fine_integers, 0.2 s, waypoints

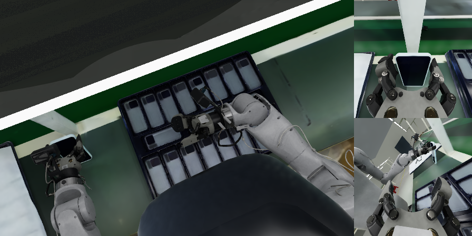R 333 -37 217, 5 100 6, 72 0 -70, 104. L 460 303 145, 93 -2 -36, -1 -100 1, 87. Camera 191 18 1015, 23 -9 -97, -39 -92 0
33274,-3737,21706,-14443,-5620,-6775,10370,45973,30321,14514,25737,-51,17663,8703

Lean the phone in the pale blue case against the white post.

33266,-3726,21710,-14433,-5606,-6783,10388,46886,30672,13947,25840,10,17770,6206
